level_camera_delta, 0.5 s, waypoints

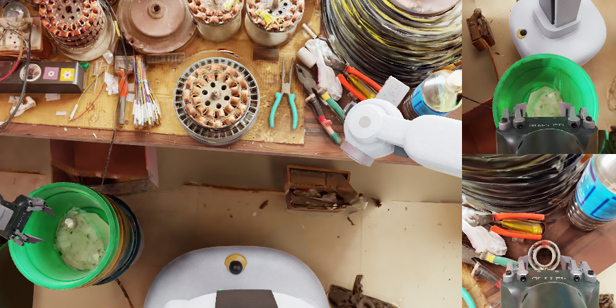R 288 1143 290, 20 94 28, 82 -1 -57, 55. L -409 1234 67, 33 93 -15, -41 0 -91, 59. Camera 1583, 0 98 19, 100 0 0

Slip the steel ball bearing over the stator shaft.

R427421510501472500459 L556387530499496496501
